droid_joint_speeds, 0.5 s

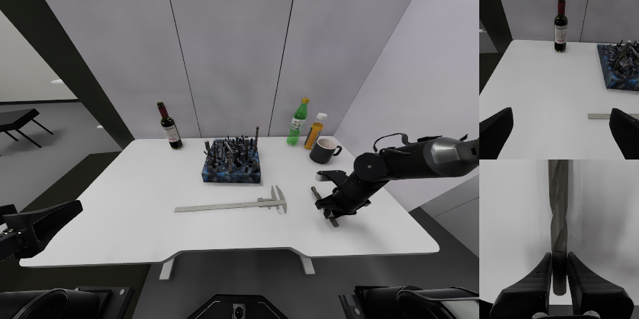R joints 3 92 -32 -2 36 1, 209 -300 38, 0 1 -100, 6 -100 -1, 16. L joints 1 1 -27 0 60 -3, 116 309 253, 86 3 -51, 5 -100 3, 99. Camera 17 -11 456, 73 0 -68, 0 -100 0

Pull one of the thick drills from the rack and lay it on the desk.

[-0.07, 0.06, 0.10, 0.01, -0.16, -0.02, 1.00, 0.00, 0.00, 0.00, 0.00, 0.00, 0.00, 0.00]
